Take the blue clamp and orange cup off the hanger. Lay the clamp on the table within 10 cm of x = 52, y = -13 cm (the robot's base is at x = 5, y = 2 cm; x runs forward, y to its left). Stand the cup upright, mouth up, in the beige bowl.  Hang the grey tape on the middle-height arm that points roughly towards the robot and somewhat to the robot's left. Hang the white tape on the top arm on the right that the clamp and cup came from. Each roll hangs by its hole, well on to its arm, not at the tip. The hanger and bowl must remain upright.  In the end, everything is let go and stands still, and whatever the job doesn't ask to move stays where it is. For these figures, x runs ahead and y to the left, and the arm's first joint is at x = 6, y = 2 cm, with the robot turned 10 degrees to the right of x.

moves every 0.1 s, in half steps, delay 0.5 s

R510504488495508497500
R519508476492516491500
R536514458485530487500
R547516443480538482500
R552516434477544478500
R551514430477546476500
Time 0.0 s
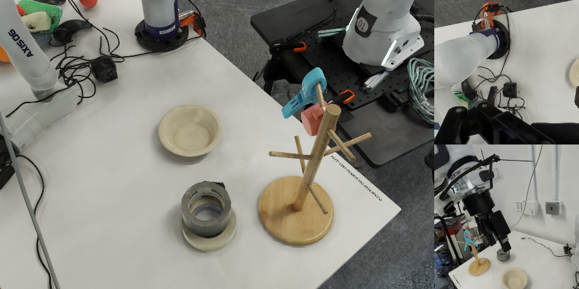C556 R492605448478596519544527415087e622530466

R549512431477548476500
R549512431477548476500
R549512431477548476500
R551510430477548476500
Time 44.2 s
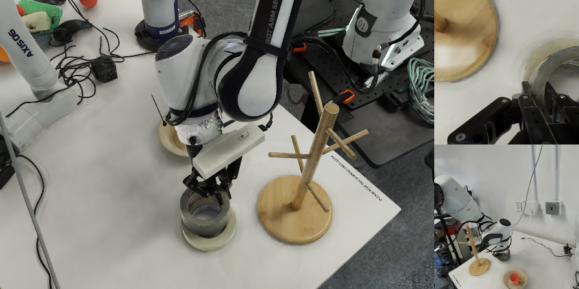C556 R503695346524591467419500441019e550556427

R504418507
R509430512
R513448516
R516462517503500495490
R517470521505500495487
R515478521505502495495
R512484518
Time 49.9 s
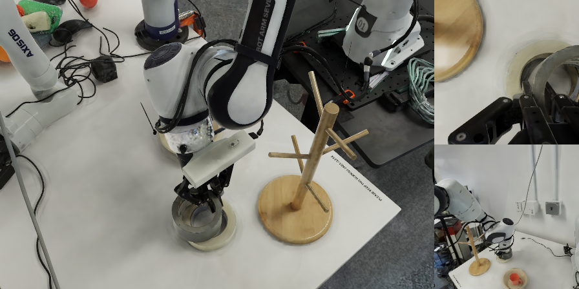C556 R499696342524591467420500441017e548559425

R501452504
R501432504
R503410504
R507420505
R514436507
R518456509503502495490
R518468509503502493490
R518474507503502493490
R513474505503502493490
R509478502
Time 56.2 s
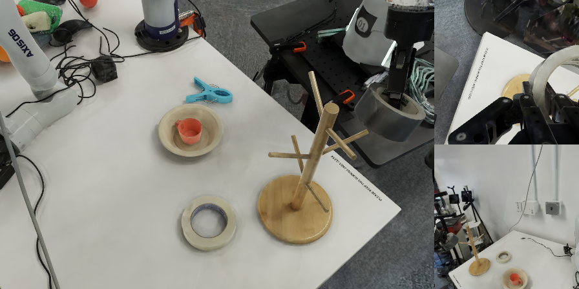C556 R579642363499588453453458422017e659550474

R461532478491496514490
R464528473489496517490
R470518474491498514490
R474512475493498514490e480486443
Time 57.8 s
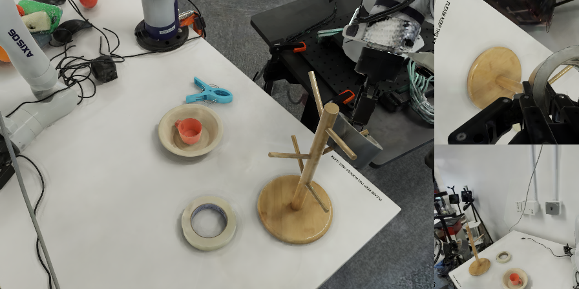C556 R564660359475575439468434432017e657548449

R501494485
R500496490
R499498496
hold
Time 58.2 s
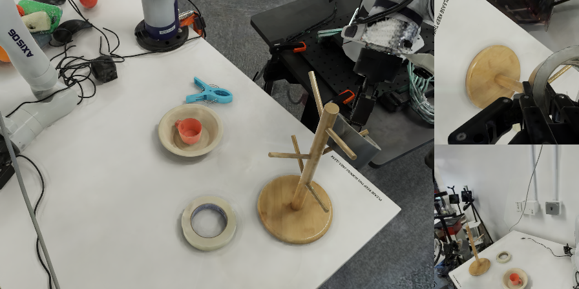C556 R563660359475575438469433432017e657548448

R496498503
R498496502
R498498502
hold
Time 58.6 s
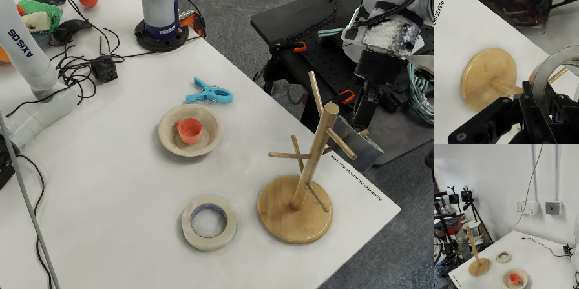C556 R564660357476574437470432433017e656547447

hold
hold
hold
hold
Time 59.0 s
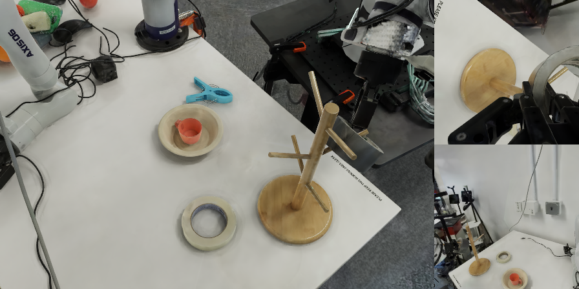C556 R563660357476574437470432433017e655547447

R502500500500500500518
R502500500500500500518
R502500500500500500518
R502500502500500500510
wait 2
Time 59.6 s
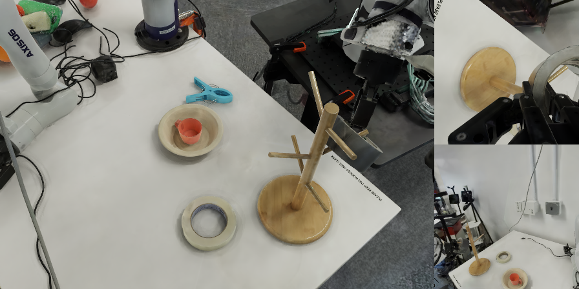C556 R563660357475574437470432433017e655547447

hold
hold
hold
hold
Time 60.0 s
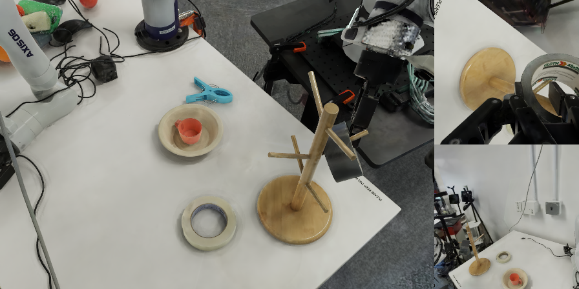C556 R563659357475573437470432433034e655546448

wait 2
R510484516509500496500
R521468530519500492500
R502476549521506481500
R482496559519514474500
R465516560515518472500e418450519
R447530560512520471500e420456488
R438536556508522472500
R431540553508522470500
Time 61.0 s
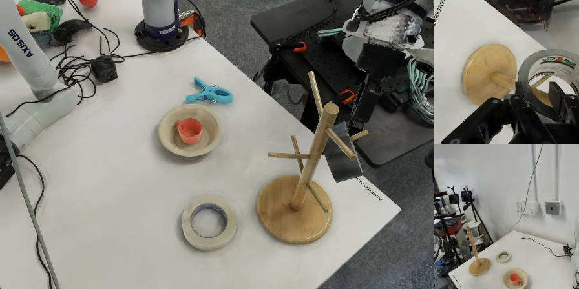C556 R564654360476577441469436429034e651543453

R447532538505516476500
R446530534503516475500
R441528533503518473500
R431526533502520471500
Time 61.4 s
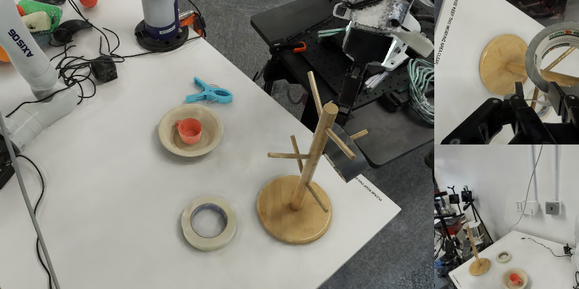C556 R556656369480583448455445430034e641536457

R443518520501516475500
R439520519497516474500
R434522518496518472500
R425524524496520470500
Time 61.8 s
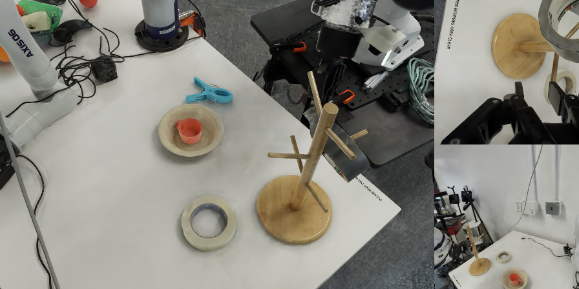C556 R548661377484586452443452433034e631532452

R439518513495516475500
R432518506488518472500
R424518499482518471500
R428516497480516473500
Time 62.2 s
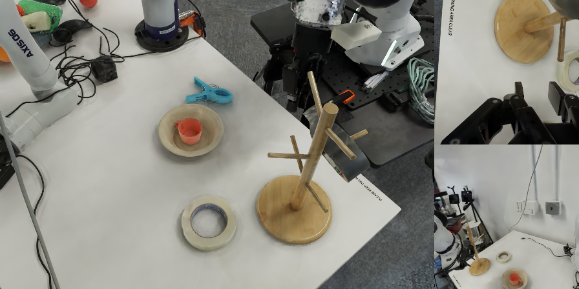C556 R538664384489588454433459438034e621530448

R426512479470514474505
R429508462460512476505
R440498437450506484508
R449492423445504491500
